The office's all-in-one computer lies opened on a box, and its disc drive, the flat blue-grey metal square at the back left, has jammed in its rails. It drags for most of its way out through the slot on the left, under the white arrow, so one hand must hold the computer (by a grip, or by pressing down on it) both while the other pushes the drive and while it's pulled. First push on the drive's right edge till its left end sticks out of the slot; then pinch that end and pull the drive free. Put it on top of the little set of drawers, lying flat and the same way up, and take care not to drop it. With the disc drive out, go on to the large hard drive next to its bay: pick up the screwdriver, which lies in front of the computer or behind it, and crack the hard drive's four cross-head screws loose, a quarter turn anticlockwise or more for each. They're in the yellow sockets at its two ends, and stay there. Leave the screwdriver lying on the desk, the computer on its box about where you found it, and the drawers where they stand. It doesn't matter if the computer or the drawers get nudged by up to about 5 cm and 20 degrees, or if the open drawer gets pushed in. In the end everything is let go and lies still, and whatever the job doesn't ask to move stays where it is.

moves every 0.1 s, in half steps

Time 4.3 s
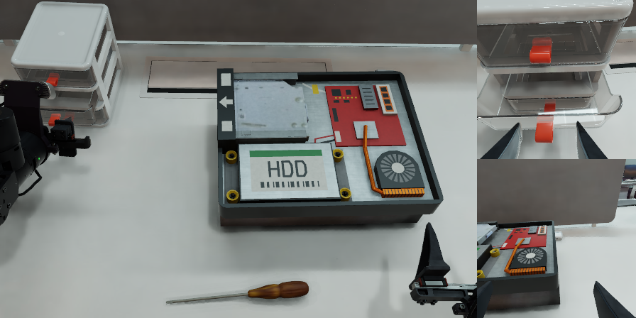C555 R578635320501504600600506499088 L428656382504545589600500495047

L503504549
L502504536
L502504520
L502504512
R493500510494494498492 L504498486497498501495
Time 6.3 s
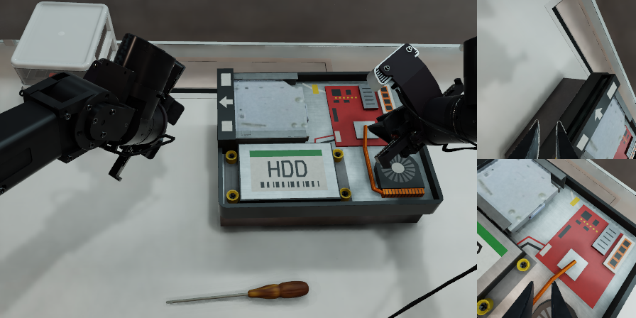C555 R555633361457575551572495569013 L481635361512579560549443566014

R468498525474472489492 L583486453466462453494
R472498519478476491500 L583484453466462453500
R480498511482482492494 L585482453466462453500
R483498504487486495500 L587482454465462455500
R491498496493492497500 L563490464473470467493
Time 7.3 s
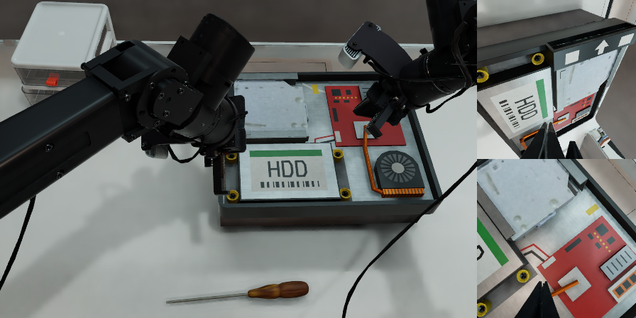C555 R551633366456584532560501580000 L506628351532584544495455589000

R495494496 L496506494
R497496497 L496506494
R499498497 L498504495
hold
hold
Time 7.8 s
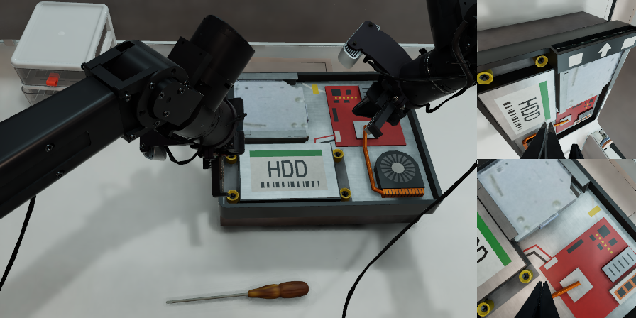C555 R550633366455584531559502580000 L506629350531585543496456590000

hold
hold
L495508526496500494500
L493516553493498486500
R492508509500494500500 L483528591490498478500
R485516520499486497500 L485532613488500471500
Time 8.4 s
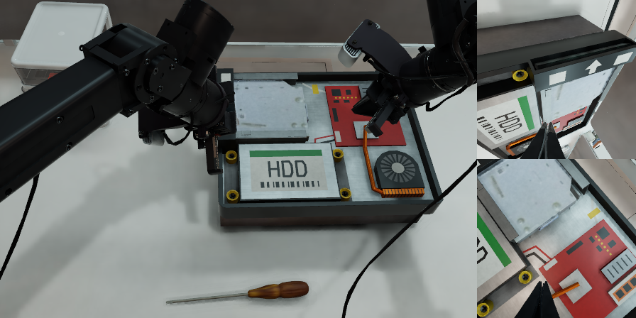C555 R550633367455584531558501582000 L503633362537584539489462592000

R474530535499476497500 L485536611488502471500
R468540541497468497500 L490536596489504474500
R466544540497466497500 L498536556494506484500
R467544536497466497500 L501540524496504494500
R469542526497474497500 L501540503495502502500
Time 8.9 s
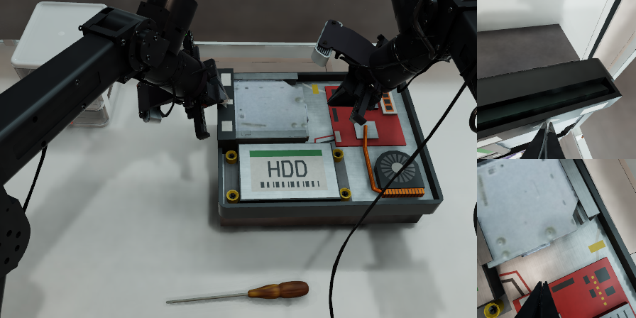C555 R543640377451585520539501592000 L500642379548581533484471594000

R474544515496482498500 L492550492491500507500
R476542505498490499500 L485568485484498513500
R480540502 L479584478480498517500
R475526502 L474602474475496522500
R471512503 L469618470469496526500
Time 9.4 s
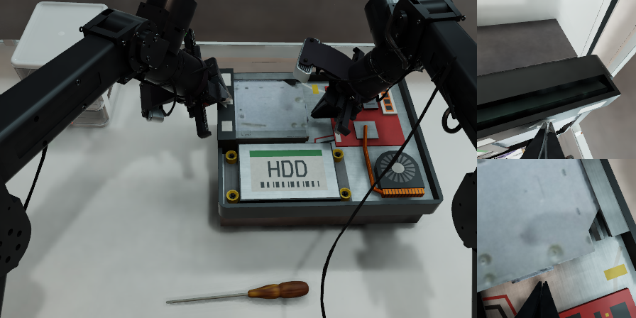C555 R537650378450585514531502595000 L502642380551579534484470594000

R460502498500498504500 L469614471472496525500
R450500494498496510500 L468606469474496526500
R439496491497492516500 L468606469474496526500
R419494487498488521500 L468606469474496526500
R401492486498486521500 L468606469476496527500
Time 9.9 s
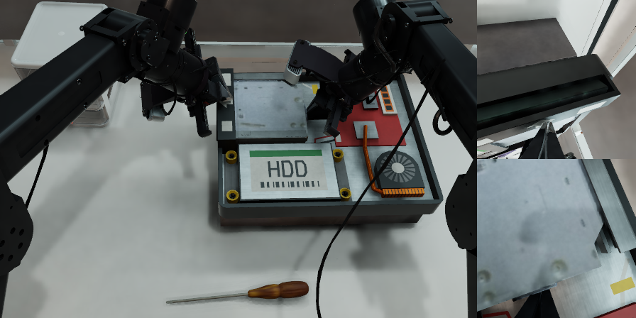C555 R535651378451586514532502595000 L502642380551579533484471594000

R390488484499486523500 L468606469476496527500
R382484480499486523500 L468606469474496526500
R381480482499486523500 L468606469474494526500
R387480485501486524500 L468606469474496526500
R398480485501486524500 L468606469474496526500
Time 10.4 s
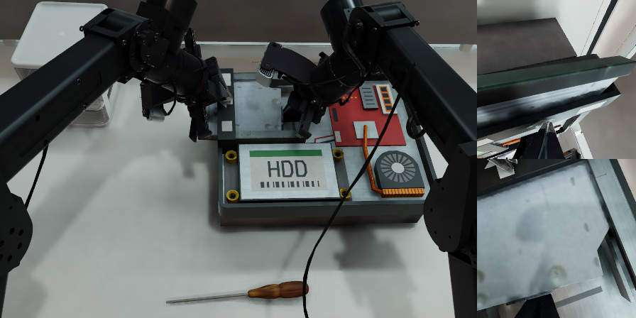C555 R525652378451586513531503595000 L502642380551579533484470594000

R413480485501486524500 L468606469474496526500
R424480485499486523500 L468606469474496526500
R430480486500486522500 L468606469474496526500
R430480486501486522500 L468606469474496526500
R430480486501486522500 L468606469474496526500
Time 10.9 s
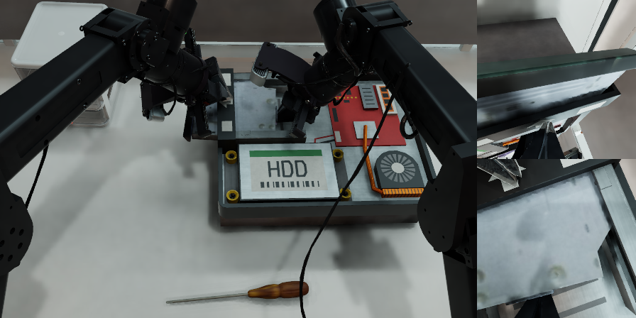C555 R523652378451586512531504595000 L502642380551579533484471594000

R430480486501486522500 L466606468474496526500
R430480486501486522500 L468606469474496526500
R430480486501486522500 L468606469476496527500
R442480488501486522500 L474584474480496522500
R453480489501486522500 L480564481486496518500
R471482492501486522500 L490534487493498512500
R489482495501488522500 L500502496499500506500
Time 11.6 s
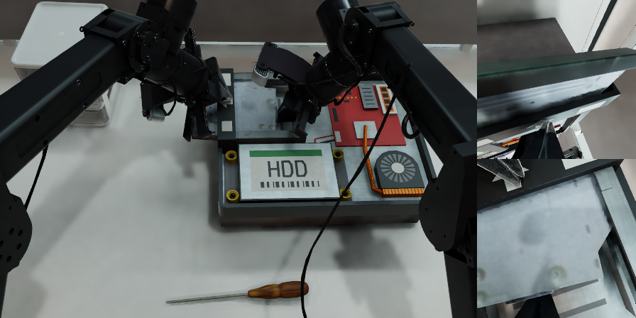C555 R523652378449585512529505595000 L502642380551579534484470594000

R503482497499496517500 L490482493503502503514
R517484501499506508500 L480464491507504499505
R520490504497524497500 L464466493519506497500
R517496505496538490500 L458470497531508494500
R514498508493548486500 L455476503543512492511
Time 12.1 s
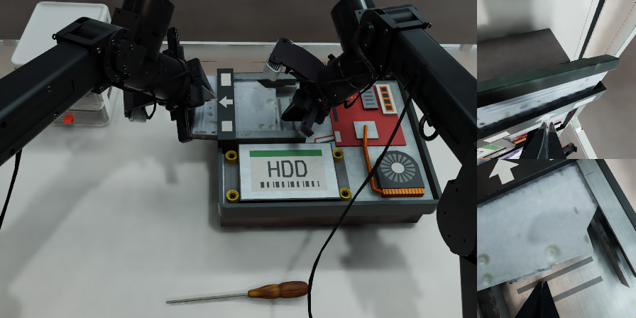C555 R526650377448584516541508591000 L494640378552576540487460591003

R511498511493552486500 L455474505551514491512
R511500509492556483500 L454476502560516493514
R511498509492556483500 L457478499564518492509
R512498507492556483500 L466484494570518493514
R515498506492556483500 L472488488574518494510
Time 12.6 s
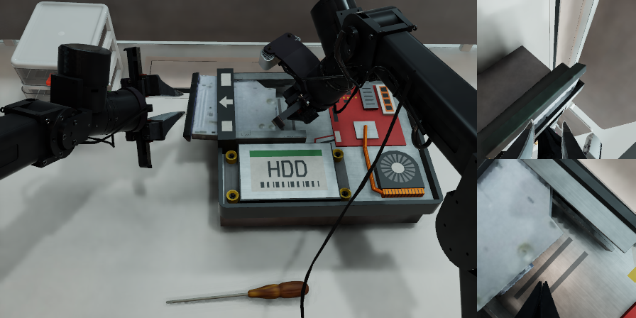C555 R528650378468591527574506566000 L483641375561551561493427568026

R515498506492556483500 L484490487575518497514
R514502504493554486500 L490490487575516497509
R514516502492544488500 L502496490574514499513
R512522503492536488500 L511504494571512502510
R513528501494522489500 L520504500563510505511
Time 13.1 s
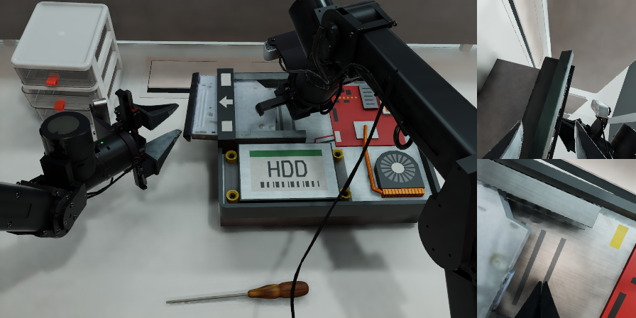C555 R530650378485594530592502540000 L482646372568520571498404529045

R513534495493512491500 L527500503557508505507
R516538494492506492500 L531494513540506504496
R517540492491504492500 L534490523523502501500
R521550487488504488500 L534484532513500499493
R523562482484504487500 L532492533506500501500
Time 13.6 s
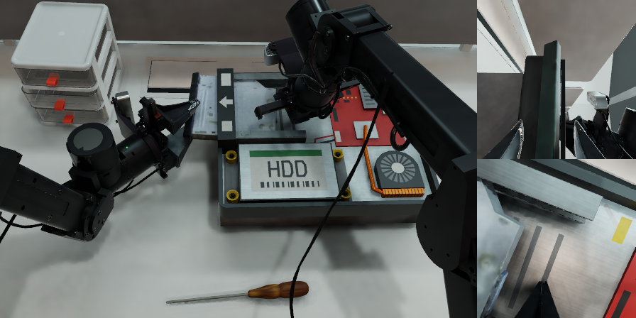C555 R530652377488595529593501537000 L490647378571504570500400505044

R526572479480506485500 L522496525
R531582474476506481500 L516500518
R531586472476506481500 L507500509504498502460
R531586472476506481500 L501498503504498502460
R531584474477506482500 L497496501504498500473
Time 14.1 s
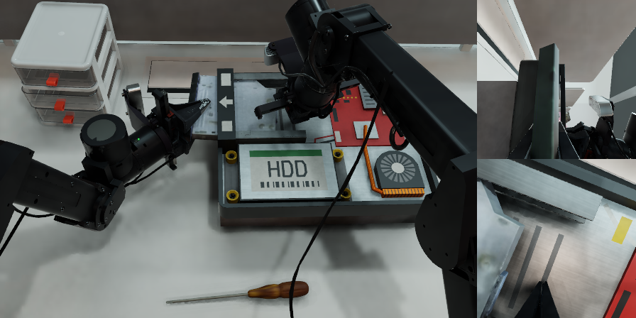C555 R530652377488595528593501537000 L494647381571504570501400504016

R531580474477504482500 L498498499502498501486
R531580474479504482500 L498498499503498499486
R531582474479504482500 L498498499501498498486
R531582474477504482500
R531580474477506482500
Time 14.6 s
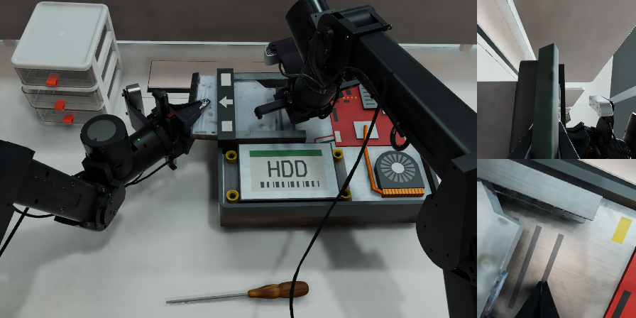C555 R530652377488595528593501537000 L493647381571503570501400504016

R531580474477506482500 L488500508500494500490
R531582474477504482500 L473500517500490500490
R531582474477504482500 L456502522500486500490
R531580474477504482500 L436502527500482500490
R531580474477504482500 L418502524500482500490
R531582474477504482500 L406502523498482499490
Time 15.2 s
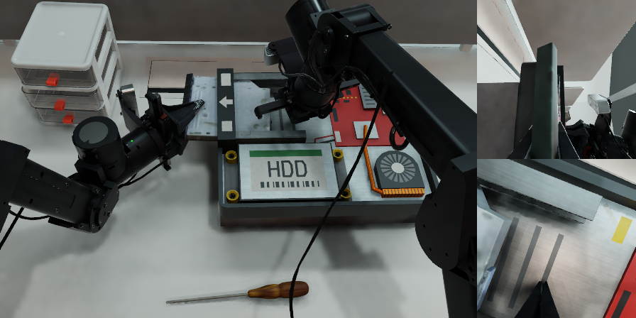C555 R530652377488595528593501537000 L490647380572502570501400502016

R531582474477504482500 L404502516496486498490
R531580474477504482500 L408500507496490498490
R531580474477504482500 L403502504496492498490
R531582474479504482500 L401500504498494499490
R531582474479504482500 L400498505500492500490
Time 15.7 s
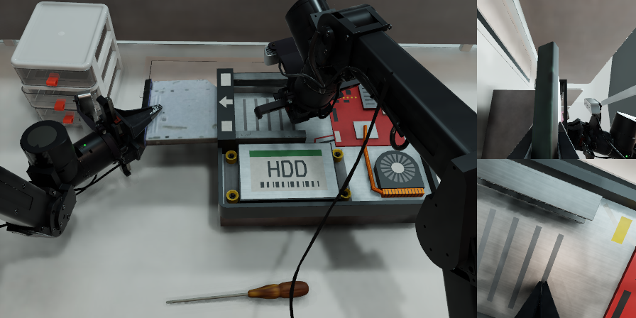C555 R530652377488595528593501537000 L471649379571504571500400506016

R531580474477504482500 L416492497504498500490
R531580474477504482500 L447486493504504500490
R531582474477504482500 L470480489506508501490
R531582474477504482500 L487480495508506501490
R531580474477504482500 L497482497506504501490
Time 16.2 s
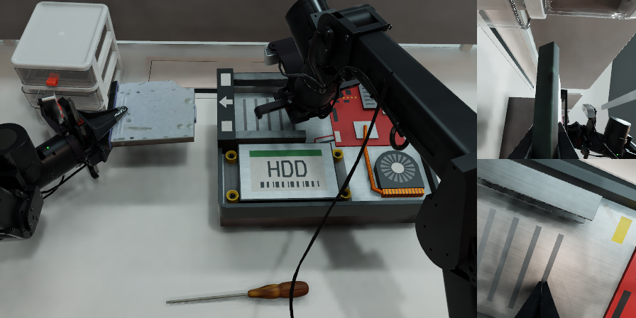C555 R530652377488595528593501537000 L460650378570505571500400507016

R531580474477504482500 L502484501506502501490
R531582474477504482500 L503484499506502501490
R531582474477504482500 L502482501506502501490
R531580474477506482500 L500482500506502501490
R531582474477504482500 L502484501506502501490
R531582474477504482500 L500488500
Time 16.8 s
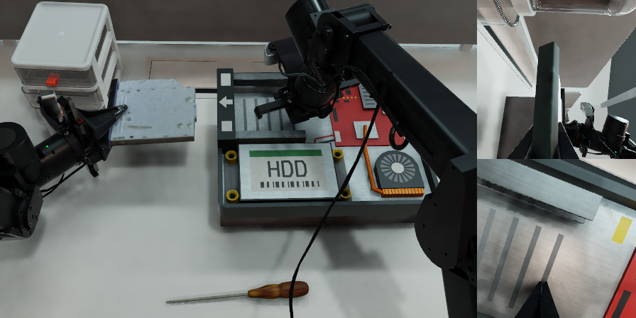C555 R530652377488595528593501537000 L460648378570503571500400505016

R531580474479504482500 L499494502
R531582474479504482500
R531580474477504482500
R531580474477504482500
R531580474477504482500
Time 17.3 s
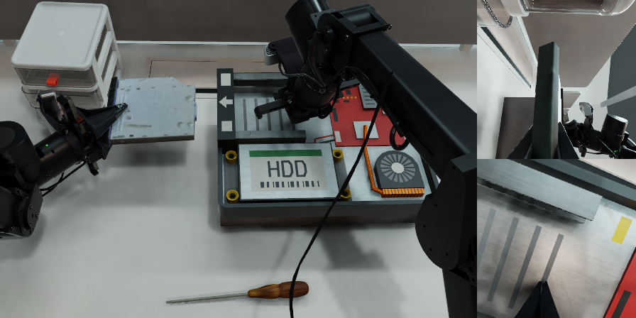C555 R530652377488595528593501537000 L460648378571503571500400504016

R531582474477504482500
R524560480482504486500 L500480496
R516536487489502491500 L499460491
R509500493493502495500 L494438489
R502464496498500499500 L487434490
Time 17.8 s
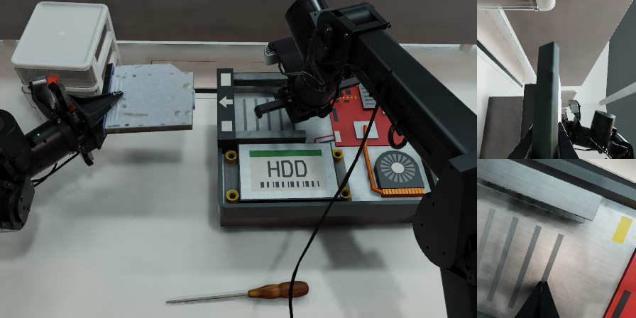C555 R530652377488596526593501537000 L460637377571501571500400501016

R501436483495508502514 L465442500493500497490
R499412478495518507506 L445452511491502496490
R497440446486536513500 L423462522487502495490
R495472420477548518500 L417464528487502495490
R491482414477558523507 L416470534488504493490
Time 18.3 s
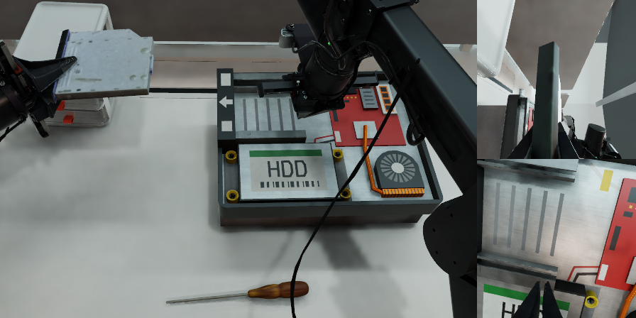C555 R530638365484597519598513514005 L443623382571501570498400503016

R489480417483562525508 L418476539488504493490
R491490418483564525509 L425490553487506495490
R491500418481564524505 L431494564487506495490
R494508417480564522507 L439506572489504495490
R494514417478564521506 L446514577491504496490
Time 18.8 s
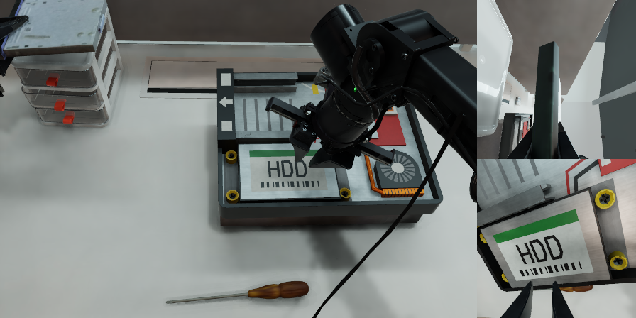C555 R529636345475596513591528469016 L427618395573501568496400505016

R496522418476564520508 L448532578494506499490
R497528420476564520505 L449544574496506500490
R494536426474564520507 L453548558497504501490
R492542431474564520505 L463546547498502504490
R491556440471564516508 L473536532500504504490
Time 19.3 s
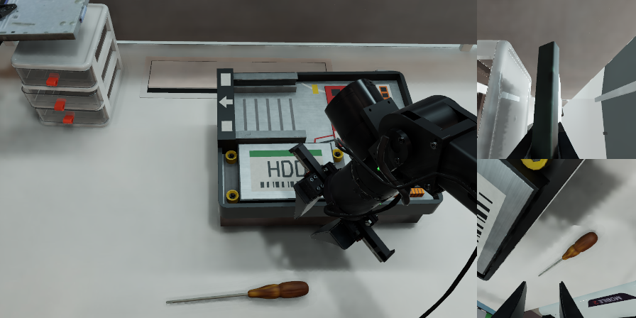C555 R528645322465593507556527422029 L414626413576502565499400504016

R490564448472564514505 L479532524
R487570458473562512507 L488524512
R487570464473558512505 L496514505
R488556477479546508500 L501506503
R491540485484534506500 L501506503
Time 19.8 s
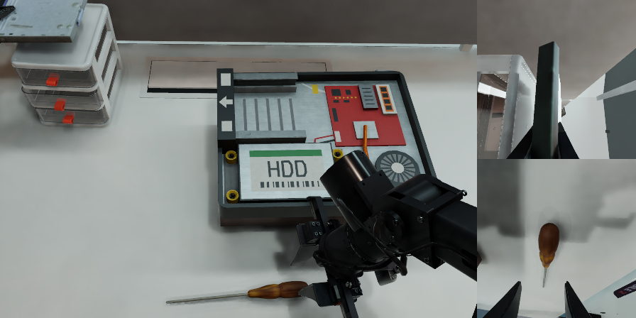C555 R526660311459591503517511402037 L412629415576502565500400503016

R494520498492520503500 L499508502
R497508501497510501500 L500510500
R498504504 L500506500
R502504501
R502504501
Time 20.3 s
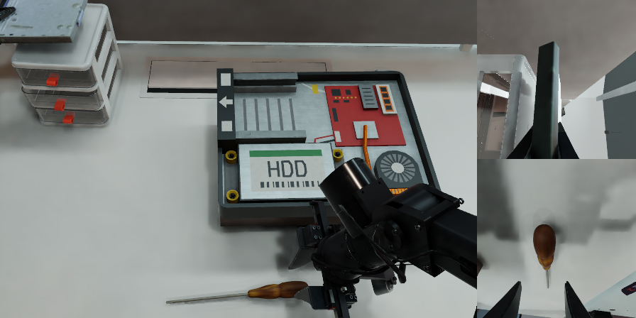C555 R526662311457590504511509401037 L412629415576503565499400505016

R502504501
R502504501
R502504501
R502504501
R501502503
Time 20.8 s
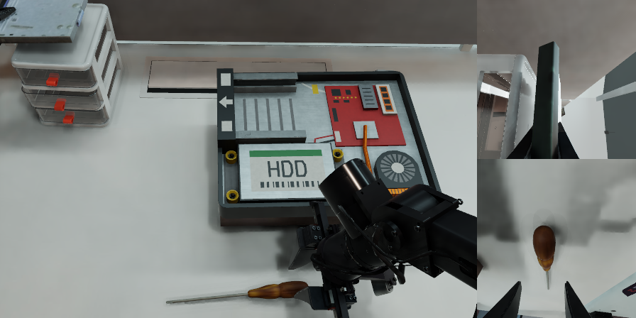C555 R526662311458591504511509401037 L412629415576503565499400505016

hold
hold
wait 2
R497514503503500499500 L497510497
R493528506506502501500 L492520492
R490544509508502501500 L492524492
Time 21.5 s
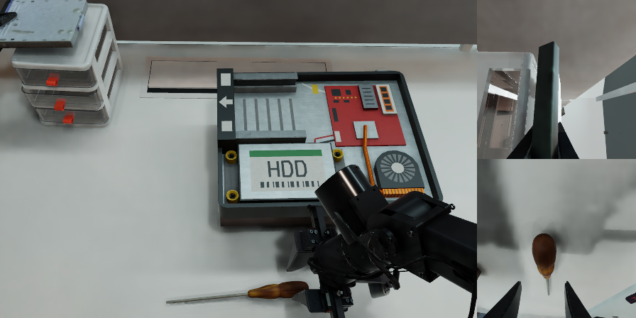C555 R525665311459591505510510401037 L412632414576503564499400506016

R486550512508504501500 L493524495
R485544509506504501500 L497518497
R486534507 L501512498
R489522506 L501504498504500502530
R494516504 L500500500504500502530
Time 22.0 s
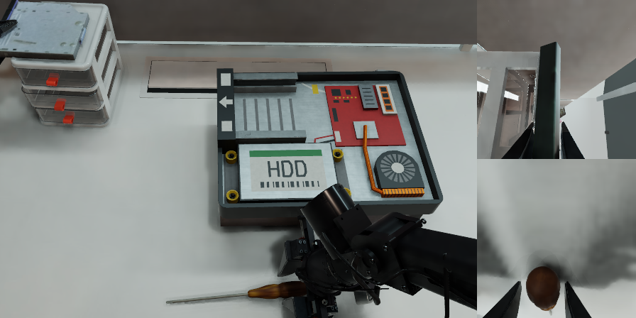C555 R523674313459591509509514401037 L411636413576503565499400505022

R497510501502500501463 L500500500502500501522
R499510497500500500463 L500502500500500500505
R503508499501500498478
R503508499501500498478
R503508499501500498478
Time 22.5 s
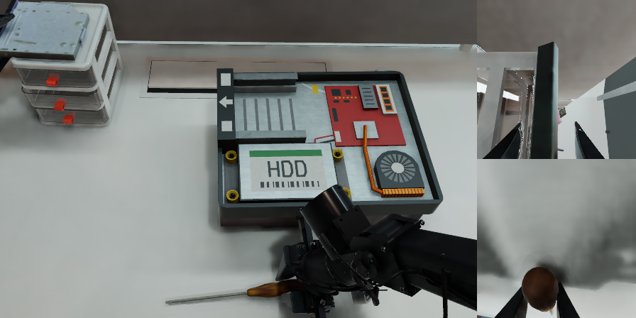C555 R522675313457590510508515401023 L411635413576502565500400504044

R503508499
R503508499 L486500487
R503508497 L473500478
R508488497 L452494460
R512470497 L444482448
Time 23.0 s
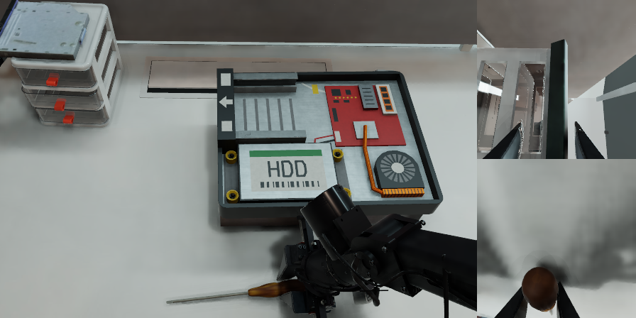C555 R522675313458590510508515401023 L407637410576503565499400506044

R519438495501498498490 L466478438508500508500
R519414497503494499490 L491482433510502513500
R520394509516478494490 L520482426515502521500
R522386520526462485490 L535484417517502527500
R524382530536452481490 L544486412520502530500
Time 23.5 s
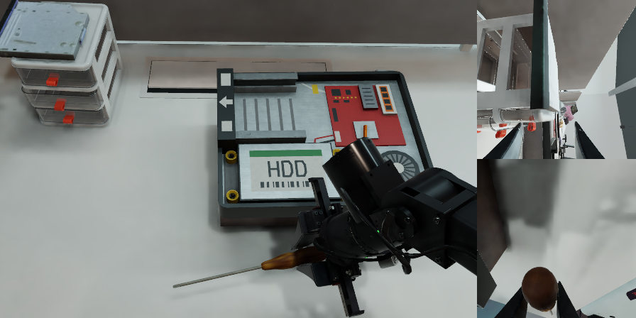C555 R526650317461591516523526406023 L406633390576507565512401497044

R525384532540448478490 L546488411522500531500
R525394534541448474490 L547490414520500530500
R521402537545450471490 L549490414519498532500
R518414540546452469490 L549490414517498531500
R516422544546456468490 L551492415516500529500
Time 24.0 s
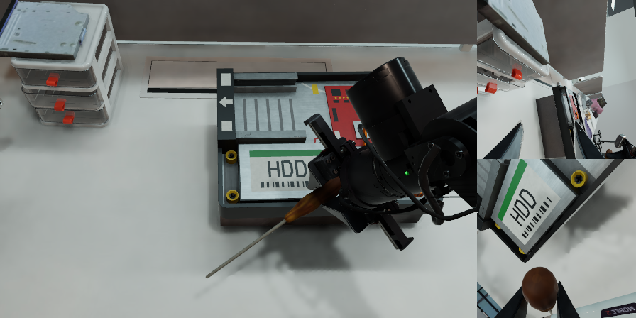C555 R531625327469589534561546435023 L418629368573515566535408483044

R513428547549458466490 L553492416514500528500
R511430550551458467490 L555492417512498527500
R512434553552458465490 L557492418512498527500
R513434557553460466490 L556494419511498524500
R516438559554462464490 L558494420510498524500
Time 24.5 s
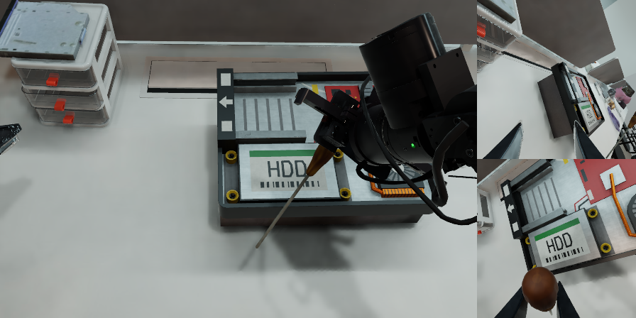C555 R533612337476580555586544473023 L431626349569522569552419473044

R520438561556460465490 L559492423508498523500
R524444562554460464490 L552494433505498519500
R525454563553460462490 L544498443502496516500
R527458564553460462490 L531504457500496511500
R527458564553460462490 L524504469499496508500
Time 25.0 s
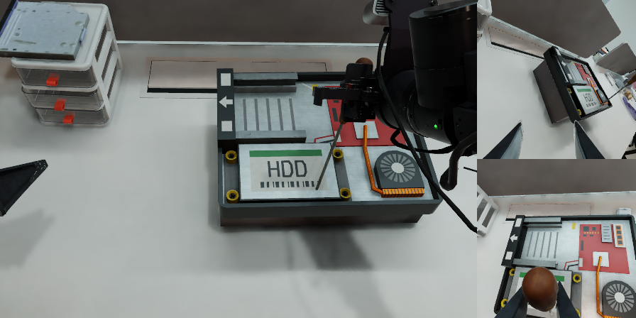C555 R541603352476560576597516517023 L444622333565527571564430468044

R516462550543466470490 L511508485496498505500
R509466536533474479490 L502508494
R499476517522484490490 L498508499
R497482507512492497490
R495484502506496501490
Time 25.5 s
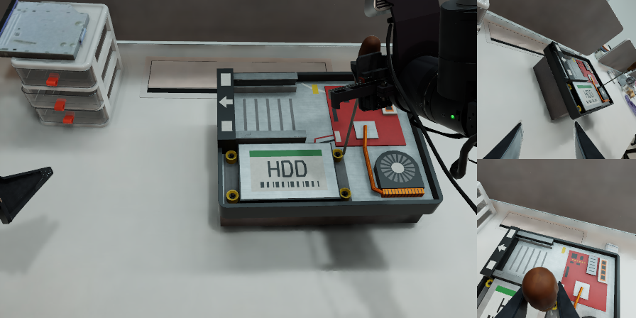C555 R544601358473552581595501531023 L445623331564529571565431469044

R497482503506498501490
R497484503506498501490
R497486503506498502490
R497486503506498502490
R497490501
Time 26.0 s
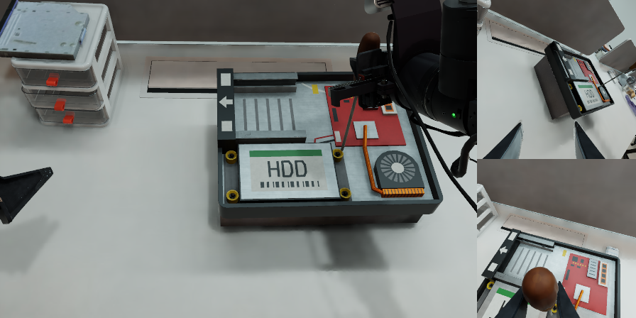C555 R543600358472550582595500532023 L445623331564529571565431470044

R500494500
hold
hold
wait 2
R503504503
R507506509
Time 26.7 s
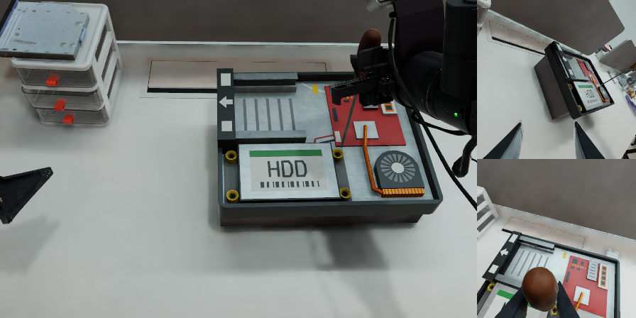C555 R543599358471548583594500533023 L445623331564529571565431470044

R508518512
R507530514499502502490
R505532509
R502524505
R498520504
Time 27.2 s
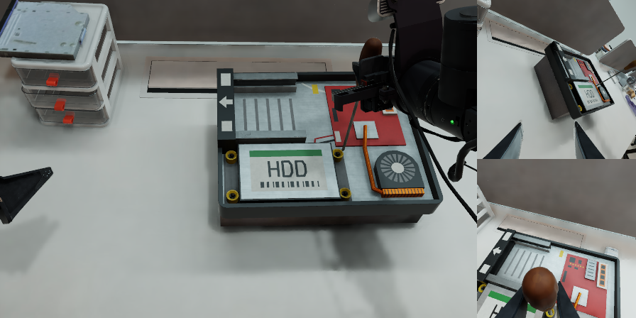C555 R545604360472549583595501532023 L445623331564529571565431470044

R497520503
R497522501
R497522501
R497522503500498500490
R498526504500496500490
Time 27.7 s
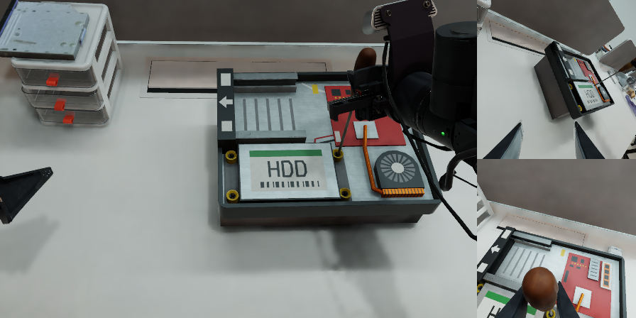C555 R544608361470548583594501533023 L445623331564529571565431470044

R499522502498478499490
R497512501498460499490
R494512498496446498490
R492512494495440496490
R492512492495436496490
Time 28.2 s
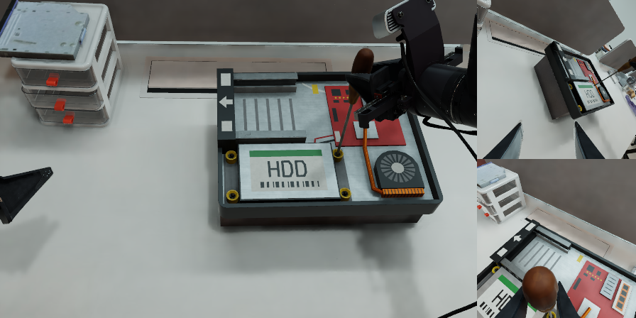C555 R544609361443547567577503564023 L445623331564529571565431470044

R493512491498436495490
R496512490500438496490
R496512490500440496490
R498512490499446497490
R498512490500452496490
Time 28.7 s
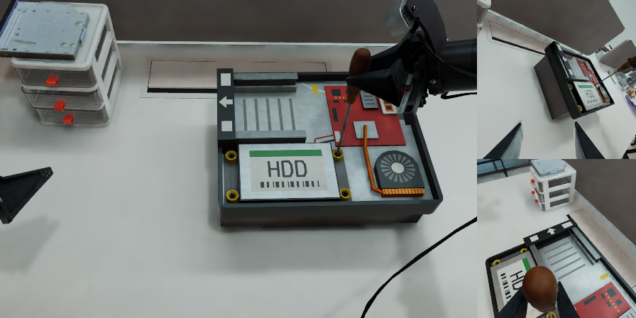C555 R543609361420548536543504590023 L445623331564529571565431470044

R500512489502458496490
R502510490502462496490
R501510492501468498490
R503510493501474498490
R503502493501484498490
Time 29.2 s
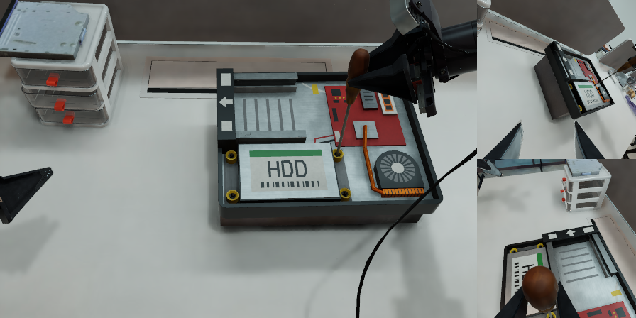C555 R542609360413547512516504599023 L445623331564529571565431470044

R502496494501492498490
R504484495501500498490
R502472496
R501460498501508503490
R500462496497514503490
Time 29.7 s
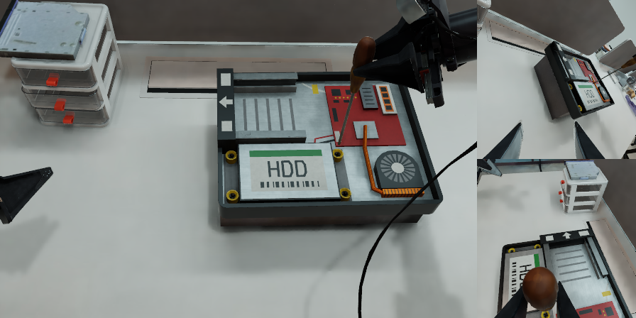C555 R543605361414549515516499599023 L445623331564529571565431470044

R499478493492522503490
R498488495492526503490
R498496499494532504490
R496498500494536504490
R497496503494544504490
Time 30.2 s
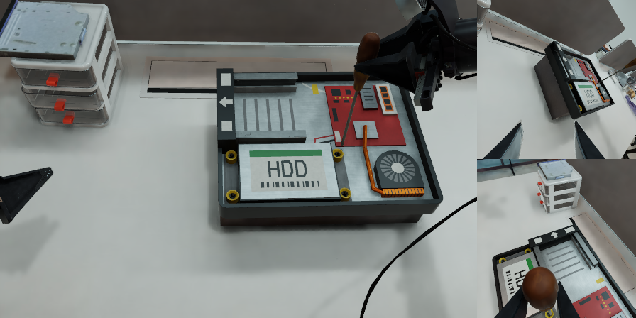C555 R543602360420549535541501591023 L445623331564529571565431470044

R496496505496550505490
R497496507497562503490
R501496509497570503490
R502494510498576506490
R507498509498578506490
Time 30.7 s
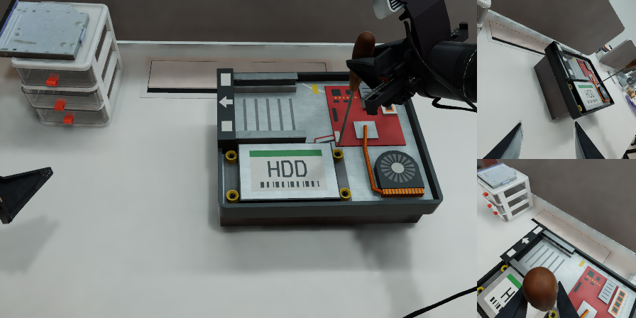C555 R542601360447549569580500561023 L445623331564529571565431470044

R509498508498580506490
R512500507498580504490
R513500505498580504490
R514502504499580502490
R516504503497578501490
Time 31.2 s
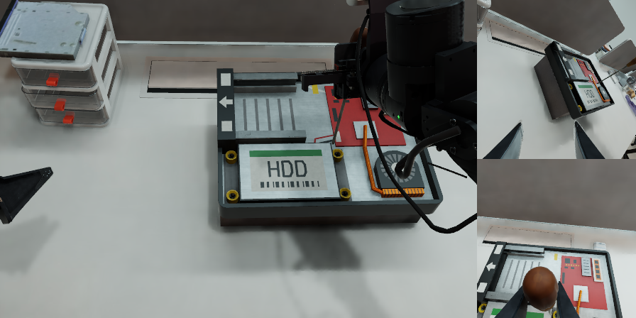C555 R541600361490548587599500512023 L445623331564529571565431470044

R517506501497574501490
R517506496497562501490
R516506494500550500490
R516504494499530497490
R513504495499514497490
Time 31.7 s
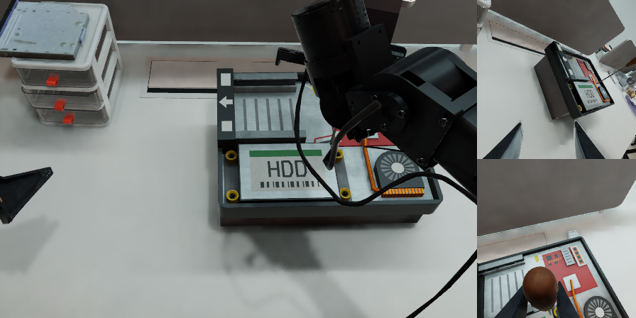C555 R542600361525549584596501471023 L445623331564529571565431470044

R510502496499506497490
R510502498
R510502498
R508502497
R507502499
